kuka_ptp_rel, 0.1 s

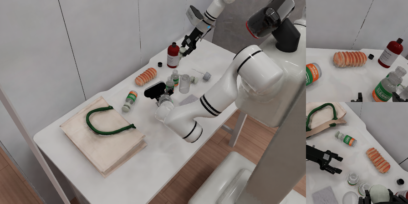R joints 98 61 -13 90 131 -15 -198, 434 -77 225, 33 38 -87, 85 -52 10, 37. L joints -20 -98 141 62 -8 17 -59, 419 83 72, 62 -64 -45, -48 -77 41, 62. Camera -168 789 974, 47 -50 -73, -73 -68 0

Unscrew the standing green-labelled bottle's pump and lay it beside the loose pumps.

R: PTP_REL {A1 -0.34, A2 -1.10, A3 -4.76, A4 3.69, A5 -0.43, A6 7.83, A7 1.18}
R: GRIP(33.7)
L: PTP_REL {A1 -0.59, A2 1.07, A3 0.38, A4 1.06, A5 -2.03, A6 -1.73, A7 -2.98}
L: GRIP(62.6)
